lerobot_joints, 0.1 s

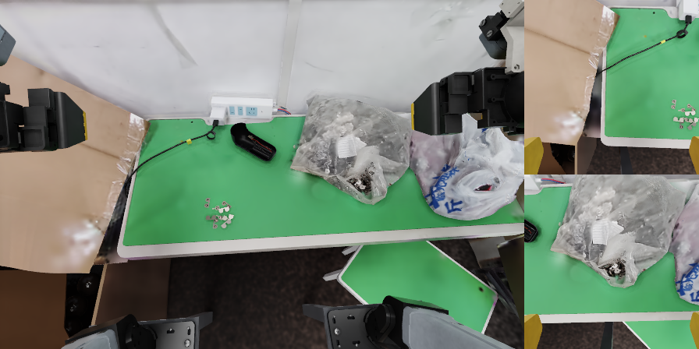R joints -13 76 97 -83 -6 -11, 272 -276 317, 48 0 -88, -1 -100 0, 93. L joints 13 76 98 -83 5 11, 270 281 320, 48 3 -87, 3 -100 -2, 93. Camera 69 13 561, 46 -5 -89, -6 -100 3
{"right_j1.pos": -13.1, "right_j2.pos": 76.2, "right_j3.pos": 97.5, "right_j4.pos": -83.2, "right_j5.pos": -5.9, "right_j6.pos": -10.9, "right_grip.pos": 100, "left_j1.pos": 13.5, "left_j2.pos": 76.0, "left_j3.pos": 98.1, "left_j4.pos": -83.4, "left_j5.pos": 4.8, "left_j6.pos": 10.8, "left_grip.pos": 100}

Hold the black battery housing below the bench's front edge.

{"right_j1.pos": -13.1, "right_j2.pos": 76.2, "right_j3.pos": 97.5, "right_j4.pos": -83.2, "right_j5.pos": -5.9, "right_j6.pos": -10.9, "right_grip.pos": 100, "left_j1.pos": 11.7, "left_j2.pos": 76.7, "left_j3.pos": 97.4, "left_j4.pos": -82.3, "left_j5.pos": 4.4, "left_j6.pos": 10.3, "left_grip.pos": 57}
